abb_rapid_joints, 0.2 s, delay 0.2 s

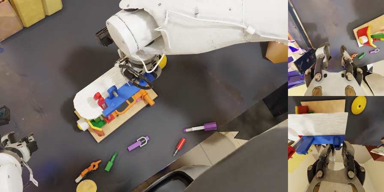R joints 48 -80 -52 -86 71 34 56, 427 -101 241, -5 2 -100, 7 -100 -2, 36. L joints -52 -57 77 -110 -45 8 -6, 476 247 177, 47 -18 -87, -34 -94 1, 30. Camera 208 46 1001, 22 -15 -96, -56 -83 0
T_ROB_R: MoveAbsJ [47.8,-79.8,-52.1,-86.1,71.1,34.2,56.5], vmax, fine, tool0;
T_ROB_R: g_MoveTo 36.3;
T_ROB_L: MoveAbsJ [-51.6,-57.5,76.8,-109.6,-45.2,7.7,-6.3], vmax, fine, tool0;
T_ROB_L: g_MoveTo 30.4;

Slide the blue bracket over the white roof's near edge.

T_ROB_R: MoveAbsJ [50.9,-80.0,-51.8,-85.0,70.6,34.0,60.5], vmax, fine, tool0;
T_ROB_R: g_MoveTo 36.7;
T_ROB_L: g_MoveTo 31.4;
